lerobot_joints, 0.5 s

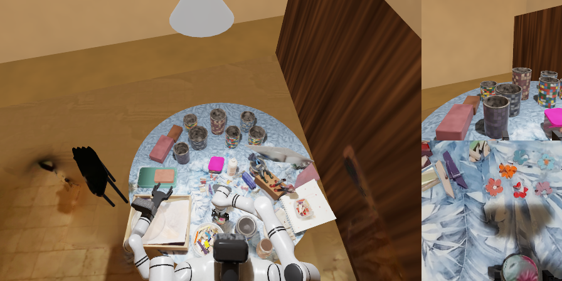R joints 92 114 -150 -42 -91 -70 255, 326 24 49, 1 0 -100, -22 -97 0, 61. L joints 10 -122 55 105 104 62 -120, 423 317 235, 92 -27 -28, -28 -96 1, 62. Camera -96 50 1432, 56 2 -83, 2 -100 -1
{"right_j1.pos": 91.8, "right_j2.pos": 114.3, "right_j3.pos": -149.8, "right_j4.pos": -41.7, "right_j5.pos": -90.7, "right_j6.pos": -69.7, "right_j7.pos": 254.8, "right_grip.pos": 98, "left_j1.pos": 10.0, "left_j2.pos": -122.2, "left_j3.pos": 55.1, "left_j4.pos": 105.2, "left_j5.pos": 104.3, "left_j6.pos": 61.8, "left_j7.pos": -119.8, "left_grip.pos": 100}

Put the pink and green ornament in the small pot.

{"right_j1.pos": 91.2, "right_j2.pos": 116.8, "right_j3.pos": -150.1, "right_j4.pos": -37.7, "right_j5.pos": -90.8, "right_j6.pos": -68.3, "right_j7.pos": 252.6, "right_grip.pos": 100, "left_j1.pos": 10.0, "left_j2.pos": -122.2, "left_j3.pos": 55.1, "left_j4.pos": 105.2, "left_j5.pos": 104.3, "left_j6.pos": 61.8, "left_j7.pos": -119.8, "left_grip.pos": 100}
